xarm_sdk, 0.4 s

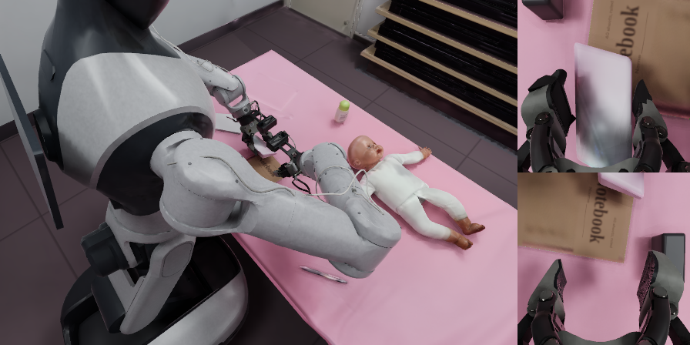R 361 -54 86, 0 65 -76, 99 8 7, 77. L 374 82 53, 13 -64 -76, -99 -9 -9, 62. Camera -83 -490 900, 36 47 -81, 79 -61 0
right.set_servo_cartesian([361.4, -53.8, 85.6, 174.9, -40.1, 98.1])
right.set_gripper_position(545)
left.set_servo_cartesian([373.9, 81.9, 52.6, -173.6, -40.1, -88.7])
left.set_gripper_position(437)

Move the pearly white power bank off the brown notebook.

right.set_servo_cartesian([301.0, -69.0, 68.2, 173.3, -45.9, 98.1])
right.set_gripper_position(633)
left.set_servo_cartesian([433.4, 108.9, 51.8, -173.3, -40.4, -76.5])
left.set_gripper_position(266)
